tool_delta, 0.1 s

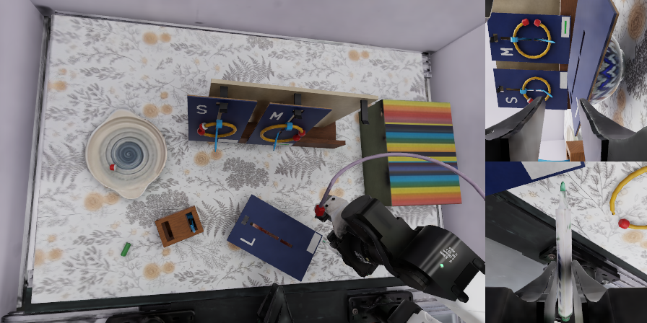R 346 555 -139, -2 99 -14, 76 10 64, 11. L 202 605 -222, 48 9 87, 4 99 -13, 30. Camera 702, 19 97 12, 98 -19 0

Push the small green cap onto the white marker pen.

R500500500500500500489 L458479513497488495501
